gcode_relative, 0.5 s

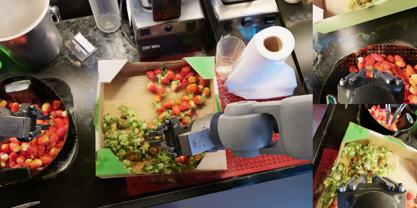R 400 -28 45, 28 57 -77, 94 -1 34, 13. L 522 227 21, 26 -25 -93, -89 30 -33, 14. Camera 229 -10 755, 35 -8 -94, -25 -97 -1

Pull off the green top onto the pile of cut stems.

T1 G91 G1 X-3.4 Y-8.3 Z10.7 A0.0 B0.0 C0.0 S27.7
T2 G91 G1 X-2.0 Y3.6 Z14.4 A0.0 B0.0 C0.0 S29.6
